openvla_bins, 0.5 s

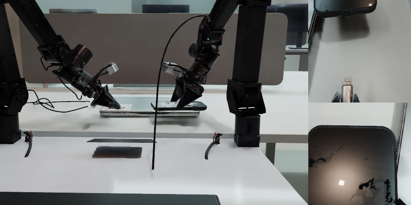R 70 2 1114, -56 83 8, -17 -21 96, 81. L -115 10 1100, 81 58 11, 1 17 -98, 9. Camera 292, 0 -98 -21

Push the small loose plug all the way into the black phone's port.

101 144 104 123 159 128 191 137 140 119 129 133 130 0
